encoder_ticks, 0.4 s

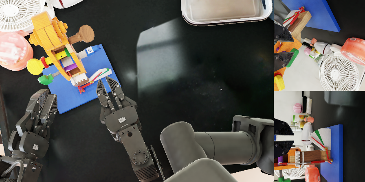R joints -5 -18 54 -138 134 -39 86, 369 5 152, 90 -3 -44, 4 100 0, 13. L joints -121 60 -171 -131 -164 -1 -45, 410 146 150, 74 -62 -26, 50 25 83, 25. Camera 190 1 928, 16 -8 -98, -46 -89 0
1988,1838,2661,477,3577,1601,3022,13,671,2736,107,556,184,2036,1533,25

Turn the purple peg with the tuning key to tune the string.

1988,1838,2661,477,3577,1601,3022,13,673,2796,138,745,247,2361,1768,26
